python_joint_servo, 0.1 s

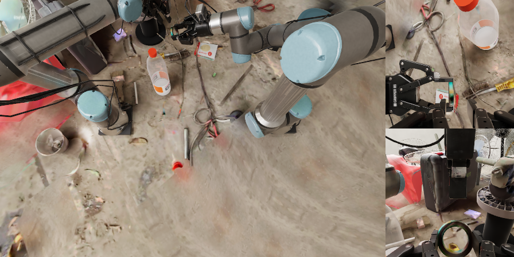R joints 113 -85 135 -189 -43 147, 321 87 256, 18 87 -45, 98 -20 0, 52. L joints 44 -106 114 -113 -110 -36, 331 126 315, -8 -41 -91, 19 89 -41, 34. Camera -304 29 991, 26 -1 -97, -1 -100 1
right.servo_j([1.973, -1.480, 2.361, -3.305, -0.749, 2.573])
right.gripper.move(0.052)
left.servo_j([0.767, -1.842, 1.991, -1.978, -1.922, -0.637])
left.gripper.move(0.034)

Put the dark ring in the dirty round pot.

right.servo_j([1.984, -1.444, 2.353, -3.377, -0.741, 2.612])
right.gripper.move(0.012)
left.gripper.move(0.035)
